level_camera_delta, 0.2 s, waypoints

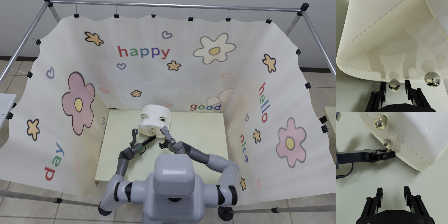R -17 1269 452, -40 79 46, 81 8 58, 40. L -98 1378 534, 62 43 66, 63 -77 -10, 37. Camera 1427, 1 87 49, 100 -1 0

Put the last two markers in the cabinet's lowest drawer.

R500500500500500500501 L491496486500500500501
